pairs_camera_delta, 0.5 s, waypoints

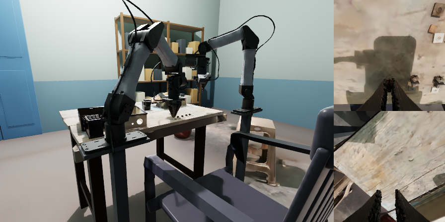R 205 -122 1042, -1 97 24, -100 0 -1, 19. L 35 20 898, 1 97 24, 81 -15 57, 8. Camera 245, 0 -97 -23

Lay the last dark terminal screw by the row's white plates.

R: position x=-1 y=+0 z=+0 rotation rx=+0.3 ry=-0.1 rz=-0.1 grip=+1 | L: position x=-1 y=+6 z=+0 rotation rx=-0.7 ry=-0.9 rz=+0.0 grip=-8
